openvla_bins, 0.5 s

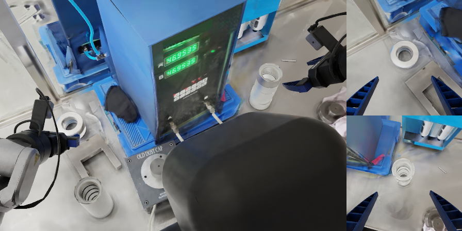R 342 -110 885, -38 1 93, 75 -59 31, 101. L -327 59 927, 3 -11 99, 100 5 -2, 101. Camera 955, 0 -48 -88

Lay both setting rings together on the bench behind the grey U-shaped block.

128 128 128 128 128 128 255 128 128 127 128 128 128 254
